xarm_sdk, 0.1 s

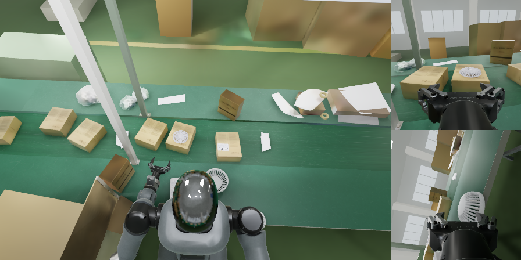R 18 -388 77, 98 0 -21, -20 -27 -94, 80. L 424 226 173, 96 -13 -26, -14 -99 -3, 102. Camera -164 2 1410, 55 1 -83, 4 -100 1
right.set_servo_cartesian([17.8, -387.9, 76.9, -102.7, -15.2, -86.5])
right.set_gripper_position(671)
left.set_servo_cartesian([424.4, 226.2, 173.2, -174.5, -74.7, -13.6])
left.set_gripper_position(850)

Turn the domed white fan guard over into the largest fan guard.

right.set_servo_cartesian([9.1, -390.6, 43.2, -94.1, -4.6, -89.5])
